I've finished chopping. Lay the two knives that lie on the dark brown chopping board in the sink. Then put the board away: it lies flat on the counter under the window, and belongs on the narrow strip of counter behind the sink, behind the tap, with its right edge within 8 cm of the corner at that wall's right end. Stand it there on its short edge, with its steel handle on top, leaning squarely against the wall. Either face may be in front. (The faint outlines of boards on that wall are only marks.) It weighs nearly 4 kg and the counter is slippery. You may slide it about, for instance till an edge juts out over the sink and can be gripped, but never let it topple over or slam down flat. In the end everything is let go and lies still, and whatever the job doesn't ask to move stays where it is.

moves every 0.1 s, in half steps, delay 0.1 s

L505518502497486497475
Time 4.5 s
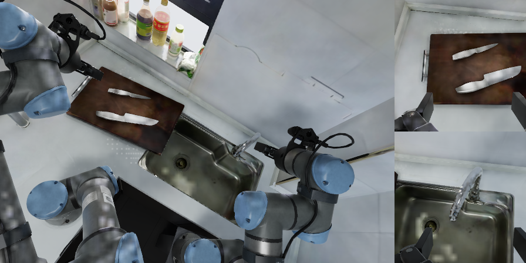C560 R612650315516587547594502466087 L453649370516587547594501466088

L508538506494474494475
L514562510489456491477
L517572511486450490494
L519580512483442489500
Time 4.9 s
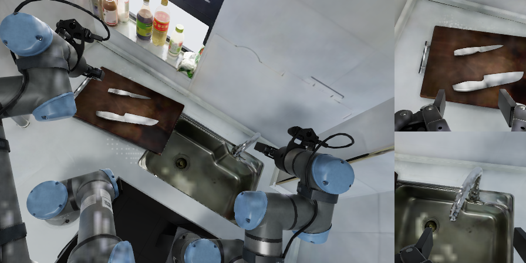C560 R612650315516587547594502466087 L455658371509589545599496489063

L519582512483444489500
L519582512484442491500
L520580510486444490500
L520580510486442490500
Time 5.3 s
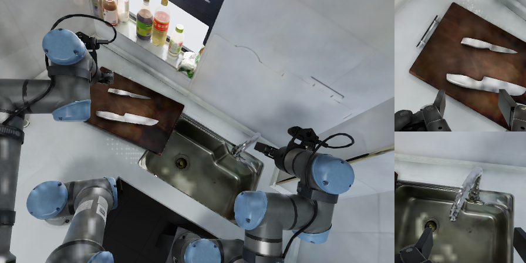C560 R612650315516587547594502466087 L458673373500593537596490526063

L520580510485444488500
L519582512485444488500
L519580512485444488500
L521580512483442489500
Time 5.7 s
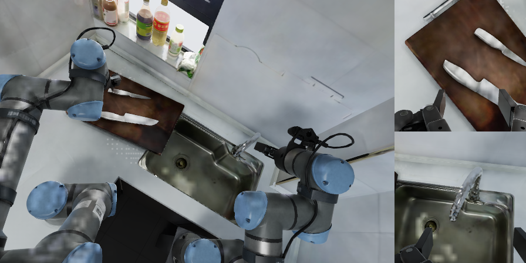C560 R612650315516587547594502466087 L462688375495596528580487559063

L520580510483442489500
L520582510484442491500
L520580510486444490500
L521580512486444490500
